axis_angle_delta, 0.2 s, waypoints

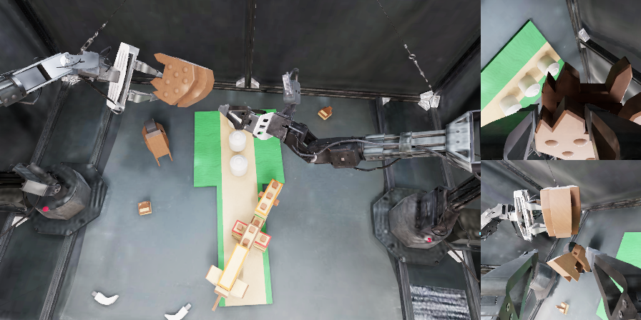R 173 33 238, 50 86 -11, 48 -38 -79, 59. L 246 219 214, 33 -68 -66, 73 -26 63, 44. Camera -260 -17 867, 44 2 -90, 8 -100 1

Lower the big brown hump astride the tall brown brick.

right position: 0.8 1.6 -1.5; rotation: -0.99 -0.15 -0.02 1.5; gripper: 5.9
left position: -0.2 0.0 -0.8; rotation: 0.77 0.33 -0.55 1.1; gripper: 0.0
